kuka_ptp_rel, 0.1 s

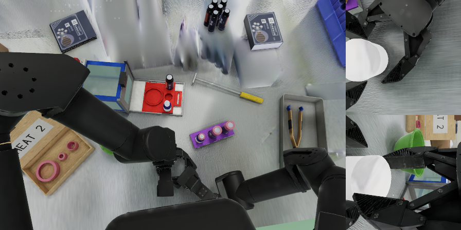R joints -41 -40 125 -104 -32 -27 -54, 235 28 23, 66 68 -32, 72 -70 0, 87. L joints 69 173 41 -131 4 24 -40, 229 19 61, 0 0 -100, 1 100 0, 73. Camera 176 -2 830, 27 -1 -96, -5 -100 0

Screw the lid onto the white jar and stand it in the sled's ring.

R: PTP_REL {A1 -0.09, A2 -0.02, A3 0.01, A4 -0.19, A5 -0.08, A6 0.15, A7 0.08}
R: GRIP(94.9)
L: GRIP(32.0)
